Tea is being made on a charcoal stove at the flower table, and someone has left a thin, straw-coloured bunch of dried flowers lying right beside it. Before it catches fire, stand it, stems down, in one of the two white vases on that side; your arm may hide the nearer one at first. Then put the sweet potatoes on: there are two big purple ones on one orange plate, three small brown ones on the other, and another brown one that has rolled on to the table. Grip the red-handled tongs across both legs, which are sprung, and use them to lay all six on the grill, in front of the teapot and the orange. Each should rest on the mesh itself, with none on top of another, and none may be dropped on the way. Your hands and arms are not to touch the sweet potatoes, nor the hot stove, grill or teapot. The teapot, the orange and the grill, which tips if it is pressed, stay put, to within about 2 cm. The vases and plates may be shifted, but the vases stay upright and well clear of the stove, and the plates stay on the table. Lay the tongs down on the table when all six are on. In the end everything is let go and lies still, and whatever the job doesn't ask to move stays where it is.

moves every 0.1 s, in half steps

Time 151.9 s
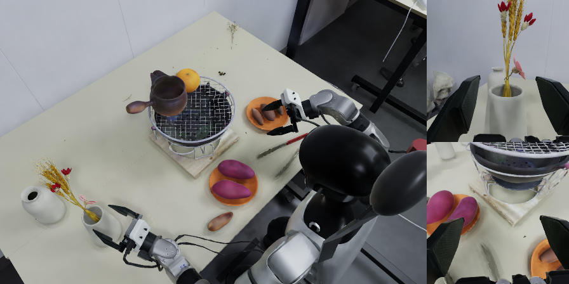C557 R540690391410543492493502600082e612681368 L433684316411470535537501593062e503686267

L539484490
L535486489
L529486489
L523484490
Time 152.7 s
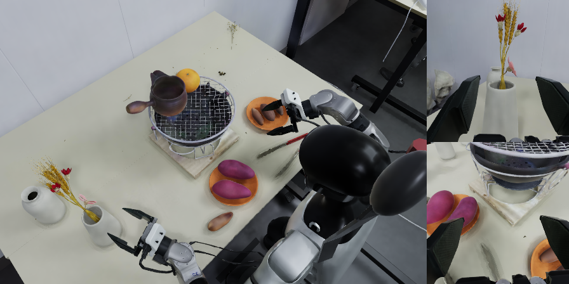C557 R540690391410543492493502600082e612681368 L442683313412470536537501593062e506683260

L511488491
L505490493
L501492494
L499492494
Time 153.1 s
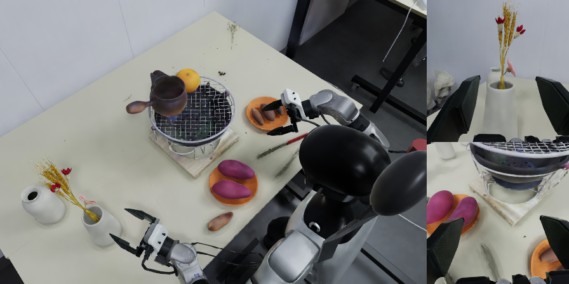C557 R540690391410543492493502600082e612681368 L443682313412470536537500593062e506682259

L500492496
L500492496
L500494496
L500496496
L500498498
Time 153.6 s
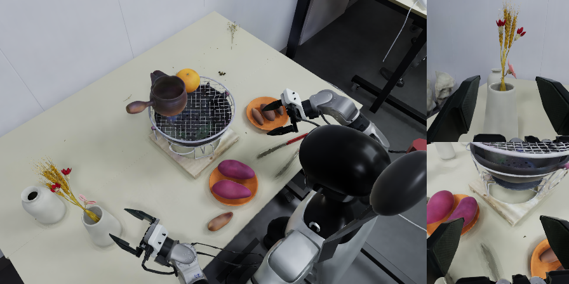C557 R540690391410543492493502600082e612681368 L443681313412469535537501593062e506682259

hold
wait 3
R508498503508500503500
R517496507519498508500
R527492512534496515500
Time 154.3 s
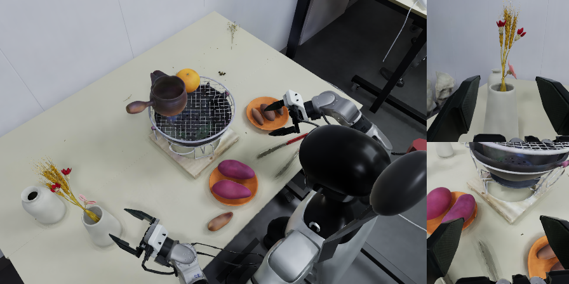C557 R542691392409542495493497600082e614682366 L443681312412468535537501593062e506682259

R532484515542496520500
R534482517546496522500
R534480517548494524500
R536482517548494522500
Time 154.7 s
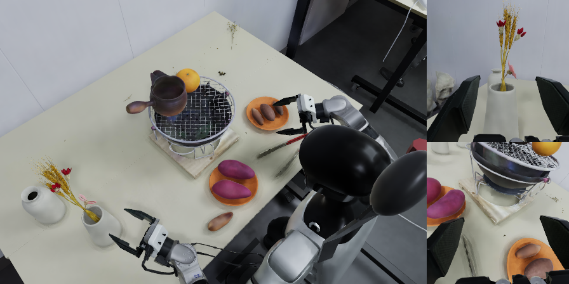C557 R547689394405532500492475596082e618686359 L443681312412468535537501593062e506682259

R535486515548496520500
R535486515548496520500
R537488513548496520500
R539490514548496520500
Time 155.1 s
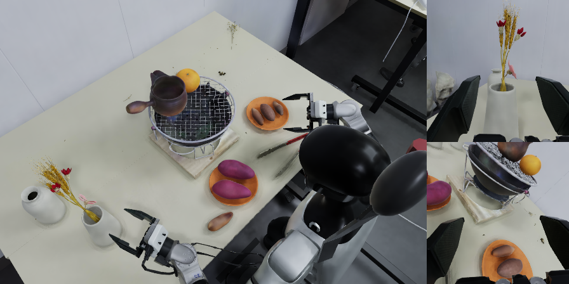C557 R554687397402518505495449586082e618691354 L443681312412468535537501593062e506682259

R537490515546498520500
R536490519546500520500
R536490519544502520500
R534490525542506520500
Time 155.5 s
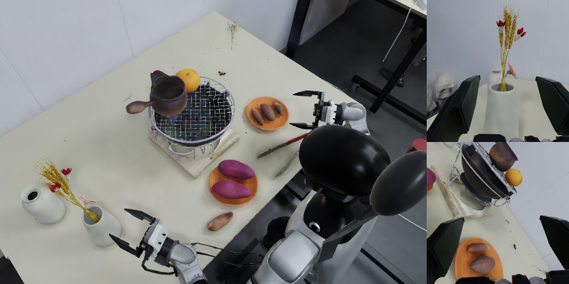C557 R561684402400502509504425566082e613694354 L443681312412468535537501593062e506682259

R535488529540510520500
R532486537538516523500
R530486541536520525500
R524486548530526525500
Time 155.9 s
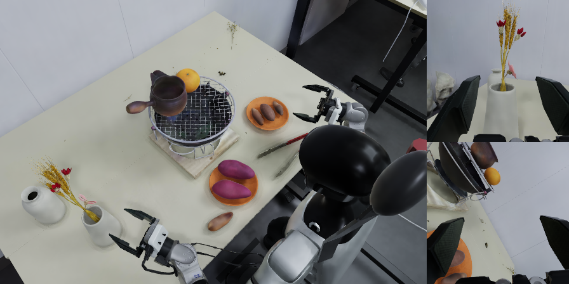C557 R566681409403485518522414546082e607695359 L443681312412468535537501593062e506682259

R521488552524530526500e469494529
R513490557516536523500
R505492558510538519500
R499488560506540520500
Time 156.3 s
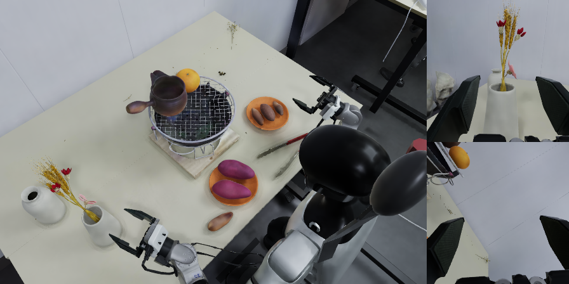C557 R569678420413467537545416530082e599695363 L443681312412468535537501593062e506682259

R495492561502540518500
R493492561498540518500
R493492559495540516500
R493492553491540517500
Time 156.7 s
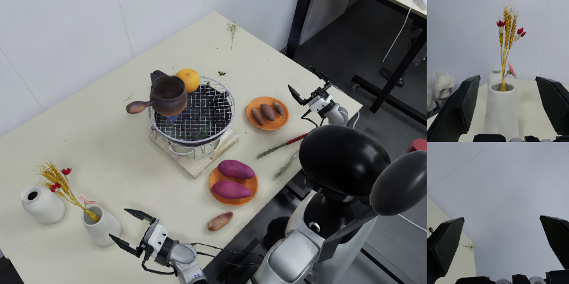C557 R568676429428458555561423519082e590696364 L443681312412468535537501593062e506682259

R494492547489540515500
R491496537486536517500
R495492531486536517500
R492492521482532518500
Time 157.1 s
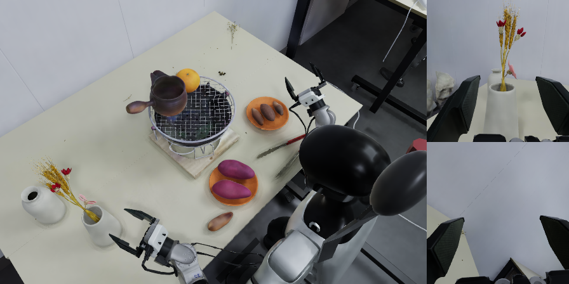C557 R568678436453457577575435509082e576698360 L443681313412468535537501593062e506682259

R493490515480532518500
R493490509478528518500
R490492505476526520500
R490490499476526520500
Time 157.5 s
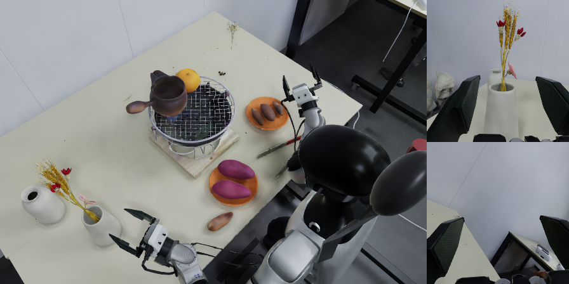C557 R569680438472465589584445505082e564696355 L443681313412468535537501593062e506682259

R492488497476526520500
R493488493476524520500
R493486493476522520500
R491488489474520522500
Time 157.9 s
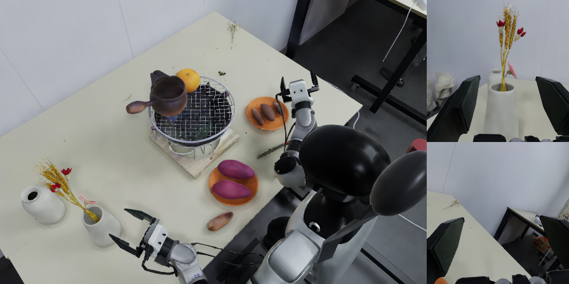C557 R569682436492481598591459500082e553689349 L443681313412468535537501593062e506682259

R493486489474520522500
R491484487474520522500
R491486487472520523500e470460479
R493486485472518523500e474460484
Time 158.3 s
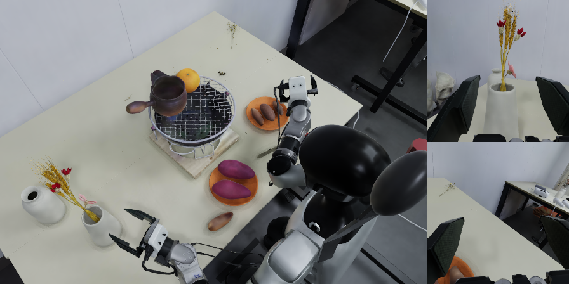C557 R570686433509506599596473492082e545680345 L443681313412468535537501593062e506682259

R489482485474518524500
R485474485476516526500
R487480485476516524500
R490486483474516524500
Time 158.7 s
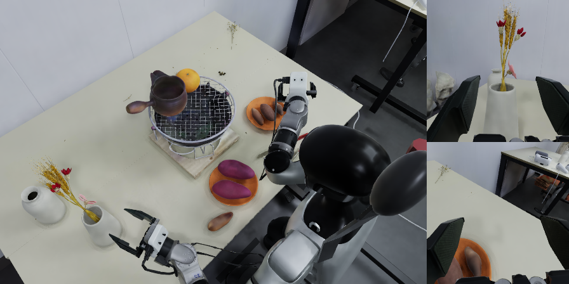C557 R569688429519528594598486485082e542672344 L443681313412468535537501593062e506682259

R493484485474518524500
R493484485472518525500
R489486485472516525500
R488486483474516522500
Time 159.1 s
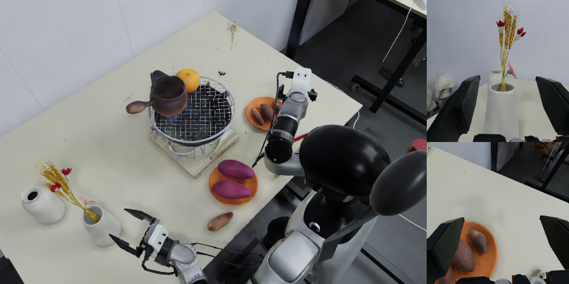C557 R569690424525551583596497473082e540662347 L443681313412468535537501593062e506682259

R490486483474516522500
R490486483474516522500
R491486485474516524500e508460525
R490486483476516522500e510466525
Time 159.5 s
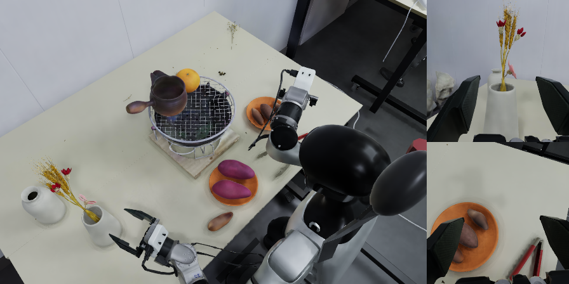C557 R569694418526572565592503460082e541654351 L443681313412468535537501593062e506682259

R488484483478516524500
R485480485480516526500
R488488483478516526500
R488496477476516524500
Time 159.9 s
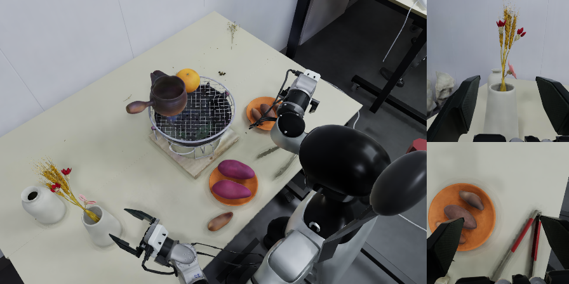C557 R569697412521587545585507447082e544648356 L443681313412468535537501593062e506682259

R490498475476516524500
R489504469476516524500
R491510465476516524500
R492518459476516522500
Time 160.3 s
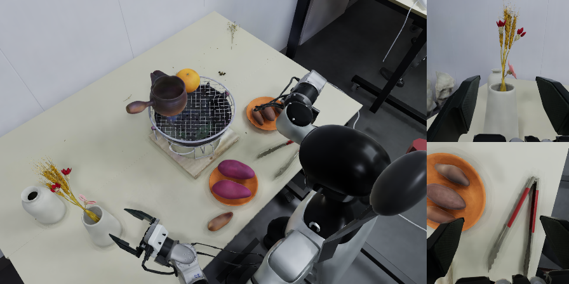C557 R567702403511597523577506436082e547645360 L443681313412468535537501593062e506682259

R496524454476518522500
R496510476489512515500
R500510480491512513500
R502512482491512511500
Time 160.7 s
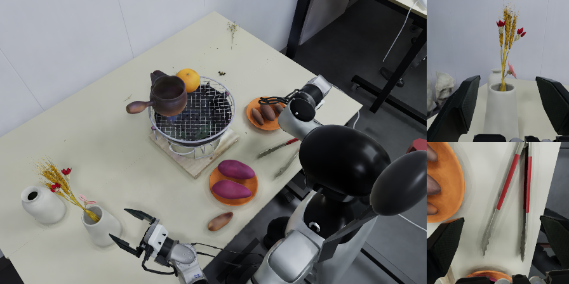C557 R567708394502600507570504428082e549644363 L443681313412468535537501593062e506682259

R502514480489512513500
R500502496497508508500e513482509
R502498500499506506500e513478507
R506498497498504502500
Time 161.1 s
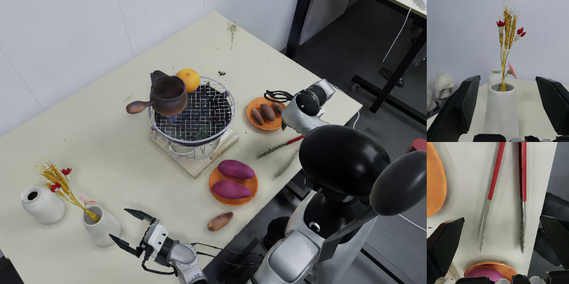C557 R565711390494600498565502424082e551644365 L443681313412468535537501593062e506682259

R510502497498504502500
R508500501500504502500
R510498503500504500500
R508498503502504500500
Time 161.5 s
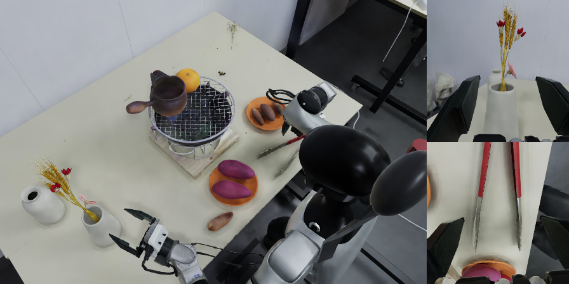C557 R565713387492599494563500422082e552644366 L443681313412468535537501593062e506682259

R509498505502504500500e511486505
R509498505502504502500e513486507
R511494509
R509492513506500495500
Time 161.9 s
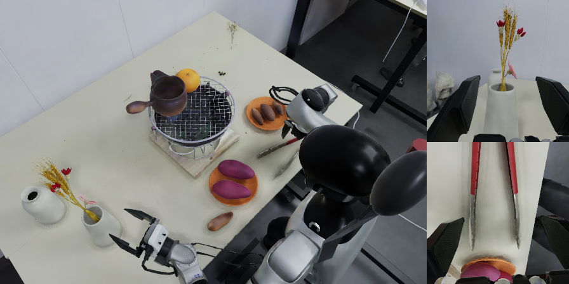C557 R565715384488599490561499421082e554643368 L443681313412468535537501593062e506682259

R512490517508500495500
R510488519508500495500
R510488521510500497500
R510488523510500495500
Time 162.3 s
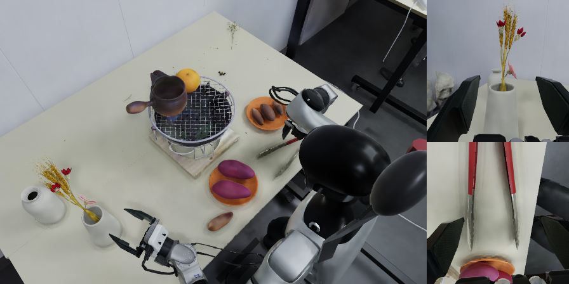C557 R566715385489599490561499421082e553643368 L443681313412468535537501593062e506682259

R510490519510500495500
R505492514506498497500
R501494508
R500498504
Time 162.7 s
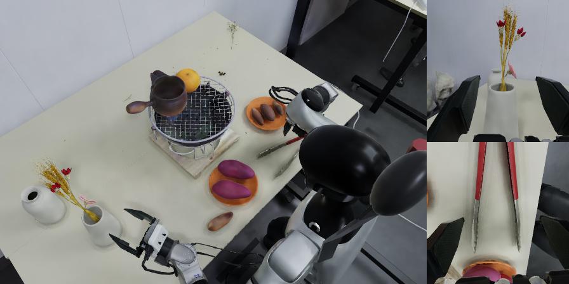C557 R566714387491599494561501421082e553643367 L443681313412468535537501593062e506682259

hold
hold
hold
hold
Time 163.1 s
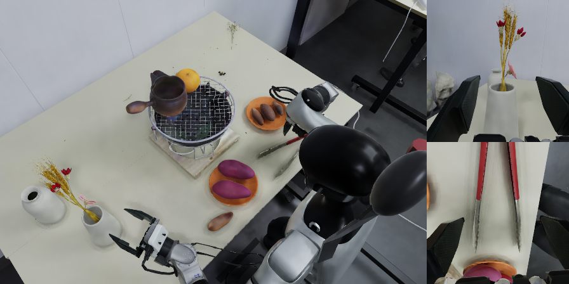C557 R566713387491599494561501421082e554643368 L443681313412468535537501593062e506682259

R496528502497502506500
R491554507493504513500
R488562505493502515500
R482552506495500514500
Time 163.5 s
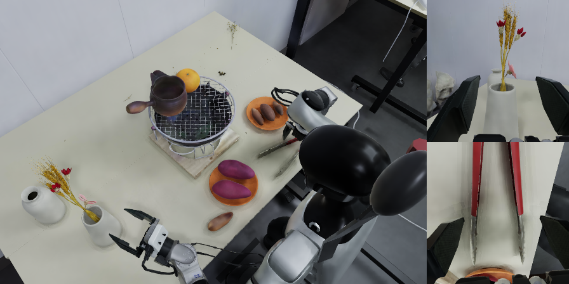C557 R567721387487599490560500420082e556648372 L443681313412468535537501593062e506682259

R486532501497500510500
R488520501499500508500
R490508501500500504470
R494506501500500502470
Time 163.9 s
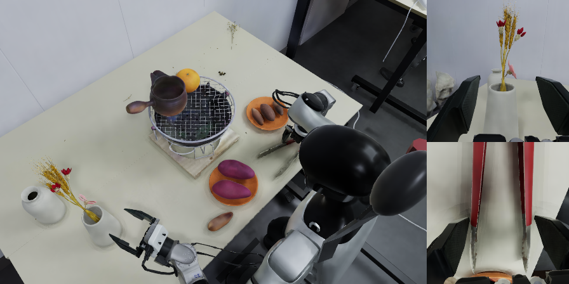C557 R566725387483598489561501421069e557652373 L443681313412468535537501593062e506682259

R494502501500502502482
R494502501
R496502500
R496502500
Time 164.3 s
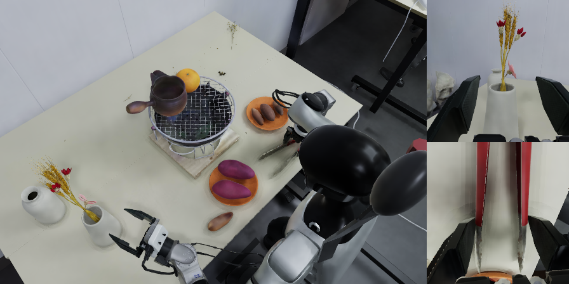C557 R566725388483598489561501420054e557652373 L443681313412468535537501593062e506682259

R496502498
R498488500502500498500
R502474502506500495500
R509450507509500487500
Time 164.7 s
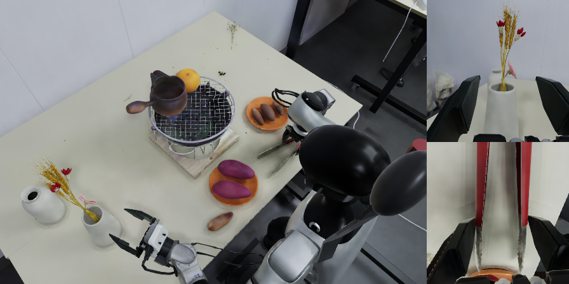C557 R564722388483598492560504420054e556649372 L443681313412468535537501593062e506682259

R521434510512502481500
R536422517516504472500
R544418524519504468500
R538444519514504475500
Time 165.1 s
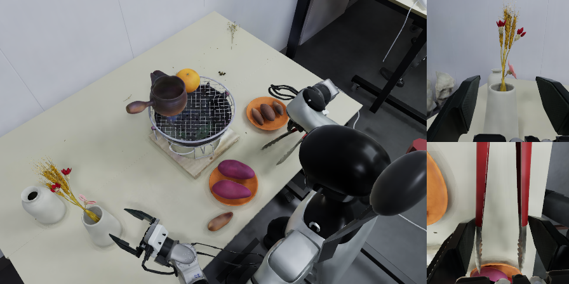C557 R567711391493600500560504420054e553641366 L443681313412468535537501593062e506682259

R525474510507502485500
R512494503501502494500
R506496503
R506496503
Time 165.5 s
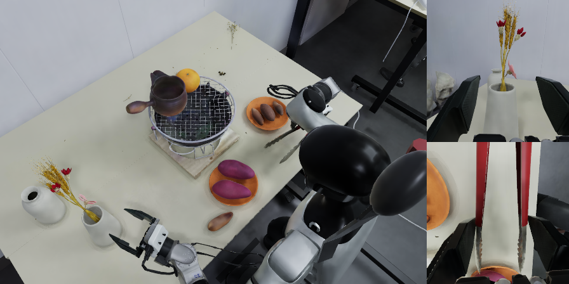C557 R570708392499600502559502419054e553639365 L443681313412468535537501593062e506682259

R504496504
R502496502
hold
hold
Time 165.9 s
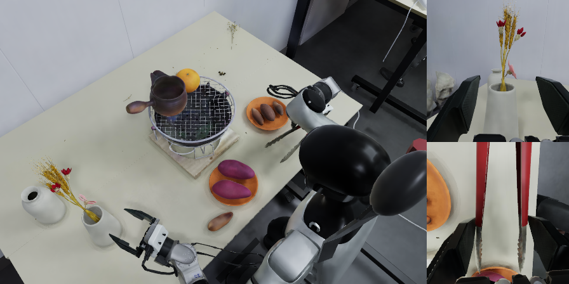C557 R570708392500600503559503419054e553639365 L443681313412468535537501593062e506682259

hold
hold
R515476511505502493481
R530454523511506485481
R550424540518512474488
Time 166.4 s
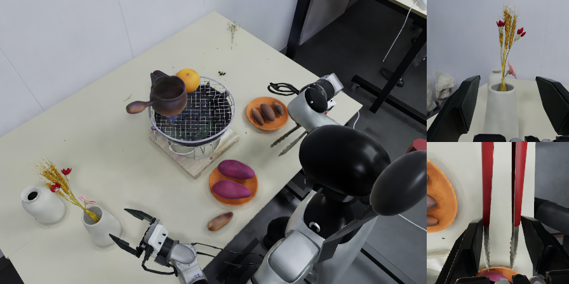C557 R573702394505600507557502418037e553636363 L443681313412468535537501593062e506682259

R565408548521516468500
R568396558527518467500
R572392558527520465500
R565400554529520465500
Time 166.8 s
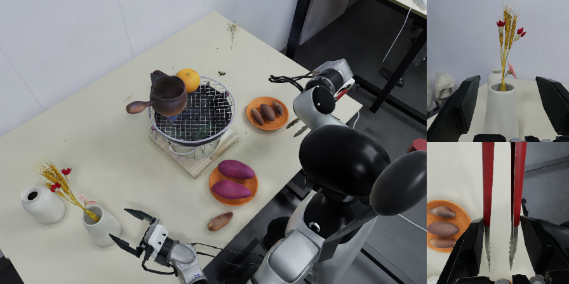C557 R584685403526595519550503413036e554631360 L443681313412468535537501593062e506682259

R559408551531520467500
R546430540533516467500
R531442535535514469500e469532489
R524460526537514468500e459546486
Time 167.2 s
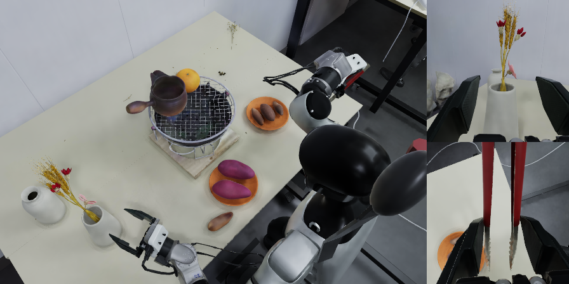C557 R591674409547583531543510410036e551633358 L443681313412468535537501593062e506682259

R522466522540516472500
R518470518542516474500
R518474516542516474500
R515478513542514472500
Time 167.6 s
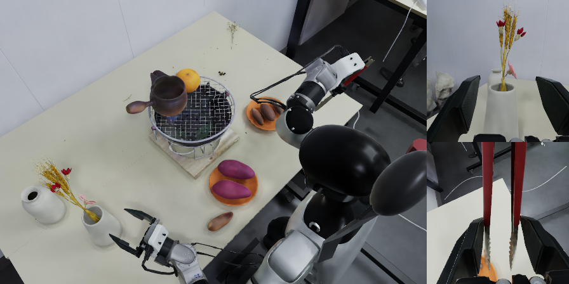C557 R593671412562565544539523411036e545642354 L443681313412468535537501593062e506682259

R515478511542514472500
R515478509542514474500
R513478509544514474500
R513480507544514474500
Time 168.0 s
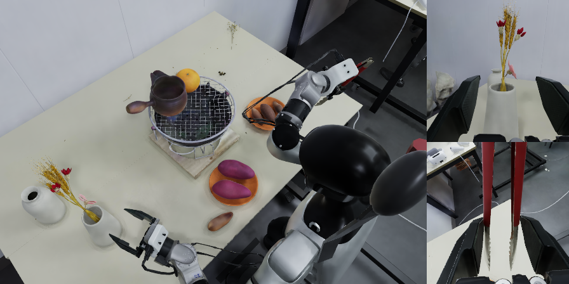C557 R595670414575542551539535415036e541654351 L443681313412468535537501593062e506682259

R512480505544514474500
R510480503544514474500
R508478503544512474500
R506478503546512474500
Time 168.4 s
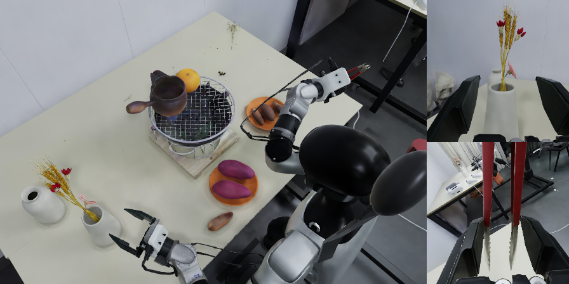C557 R596669415582519553541545421036e541665349 L443681313412468535537501593062e506682259

R506480501546512474500e520570504
R504480500546510474500e525568508
R502476500546508474500
R500476498546506474500
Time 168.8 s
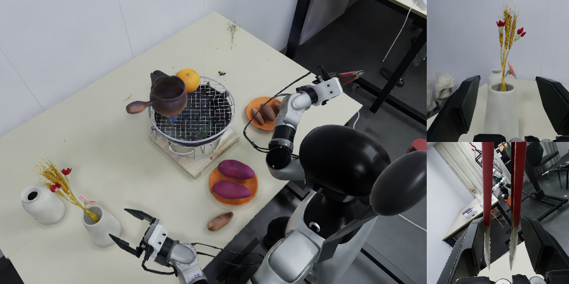C557 R597668417586490550546557432036e546678350 L443681313412468535537501593062e506682259

R504478498546506472500
R504478496546504472500
R504478496546502472500
R502480496544496472500
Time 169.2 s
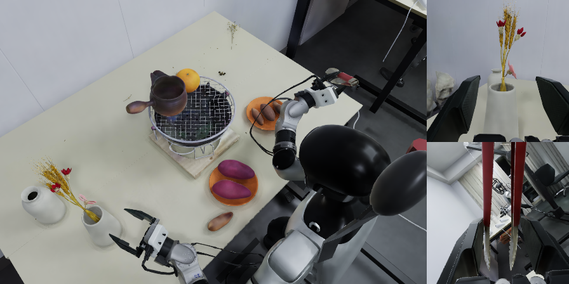C557 R597667418582464544556563446036e553686354 L443681313412468535537501593062e506682259

R502480496541492470500
R499482494539488470500
R501482494539484470500
R499486494535478471500
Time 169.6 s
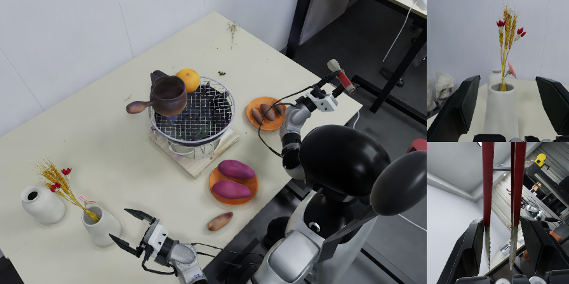C557 R597665418570442541571561466036e562693357 L443681313412468535537501593062e506682259

R500488496531474471500
R501488494528470473500
R501488494524468474500
R503488494518464476500
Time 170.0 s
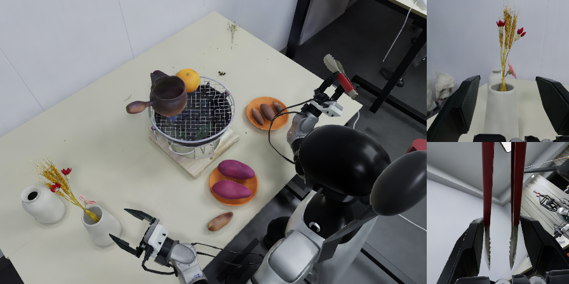C557 R596665419550426545585551489036e573698358 L443681313412468535537501593062e506682259

R504488496516464478500
R503486494512462481500
R503486494510460481500
R505486493506458481500
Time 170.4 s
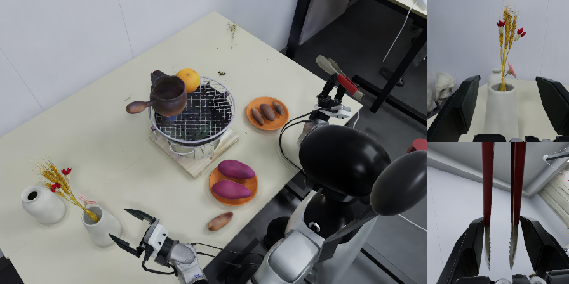C557 R595665419527419552591539513036e586702354 L443681313412468535537501593062e506682259

R508486495505458484500
R507486493503460486500
R509484493503460486500
R509484493503460484500
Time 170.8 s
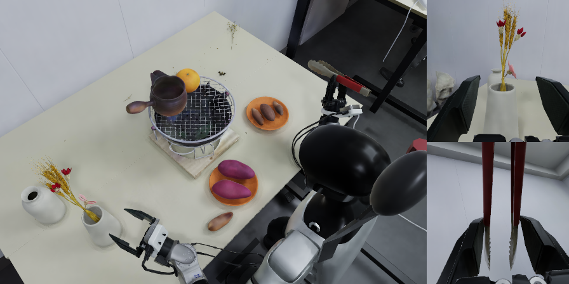C557 R593666419506419558589531535036e597703351 L443681313412468535537501593062e506682259

R509484493500460482500
R509486491500462482500
R509482491500462482500
R507482491500462482500
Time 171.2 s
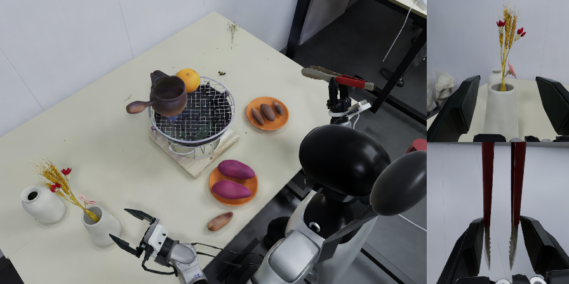C557 R592667419480422559580523556036e608700348 L443681313412468535537501593062e506682259

R507480491498462480500
R505482491498464480500
R503482490498466480500
R491486489496470476500
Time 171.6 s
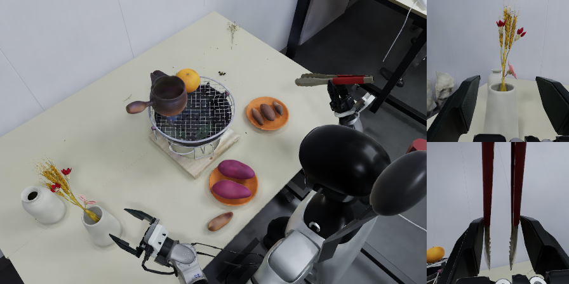C557 R588669418453431555563517575036e616695348 L443681313412468535537501593062e506682259

R483490490493472472500e546458502
R463494487491488471500e540464494
R446502485489502473500
R452496484496510478500
